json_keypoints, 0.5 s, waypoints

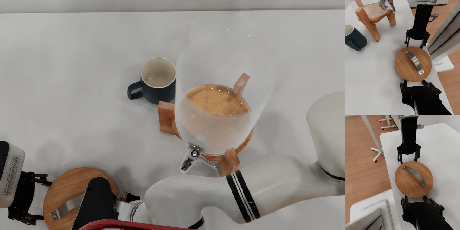R 193 96 30, 15 34 -93, 93 -37 1, 59. L 238 252 30, -5 -38 -92, -98 19 -2, 59. Camera 104 -4 770, 38 -3 -93, -8 -100 0
{"right": {"points": [175.2, 55.1, 141.5, 155.7, 111.1, 29.9, 229.4, 81.7, 30.5]}, "left": {"points": [244.6, 297.9, 140.8, 199.4, 259.5, 29.2, 277.3, 244.5, 31.1]}}

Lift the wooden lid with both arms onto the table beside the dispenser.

{"right": {"points": [163.6, 28.3, 165.3, 144.2, 84.4, 53.7, 218.0, 55.1, 54.4]}, "left": {"points": [248.7, 326.2, 163.5, 203.4, 287.7, 52.0, 281.4, 272.8, 53.7]}}
